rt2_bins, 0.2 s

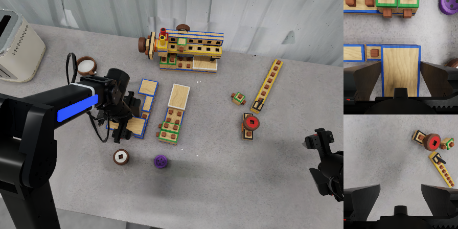R 273 -350 182, 42 1 -91, 85 36 39, 70. L 367 142 49, -4 -26 -97, -99 14 0, 63. Camera 134 1 757, 37 3 -93, 8 -100 0

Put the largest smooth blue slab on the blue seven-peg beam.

0 128 128 128 128 128 128 63 128 128 128 128 128 128 193
